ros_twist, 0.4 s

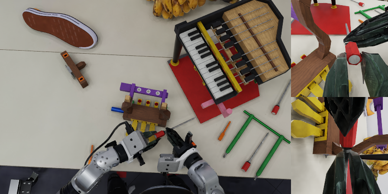R 255 -32 89, 77 51 -38, 47 -6 88, 5. L 239 4 100, 44 -85 -30, -89 -46 -2, 16. Camera 87 38 933, 31 0 -95, -2 -100 0

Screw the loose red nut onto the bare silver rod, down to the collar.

right_twist: {linear: {x: -0.001, y: -0.002, z: 0.001}, angular: {x: 0.01, y: 0.01, z: -0.02}}
right_gripper: {position: 0.000}
left_twist: {linear: {x: -0.001, y: -0.002, z: 0.002}, angular: {x: 0.81, y: -1.57, z: -0.54}}
left_gripper: {position: 0.000}
